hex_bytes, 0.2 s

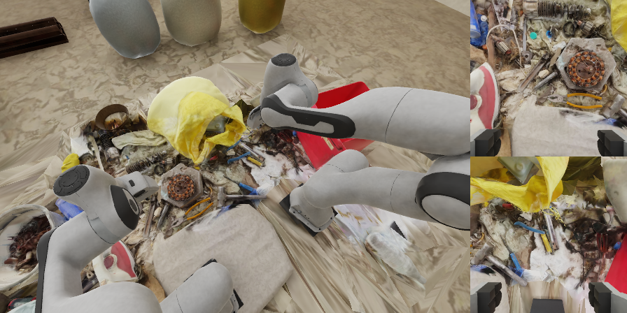R 133 636 483, -1 100 2, 78 0 63, 73. L -332 642 133, -3 100 3, 79 1 61, 77. Camera 1051, 0 90 44, 100 0 0

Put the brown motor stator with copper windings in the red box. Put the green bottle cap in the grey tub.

83A6978757F88487B40FA8F77B39197FC808813149
